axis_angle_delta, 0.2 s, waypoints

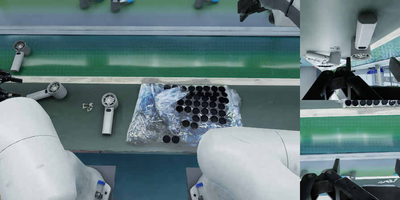R 347 -274 396, 47 2 -88, 2 100 3, 88. L 348 514 91, 22 -81 -54, 97 24 4, 64. Camera -123 -9 717, 56 2 -83, 2 -100 -1

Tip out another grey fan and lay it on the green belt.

left position: 0.3 -1.2 -2.3; rotation: -0.80 -0.36 0.48 0.4; gripper: 6.4
